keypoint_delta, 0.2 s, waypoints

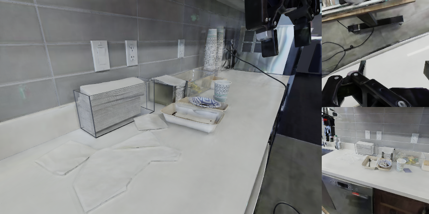R 210 18 293, 25 96 -15, -87 16 -47, 88. Camera 329, 0 38 92, 100 -1 0

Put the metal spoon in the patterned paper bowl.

R500504508496502505498500501
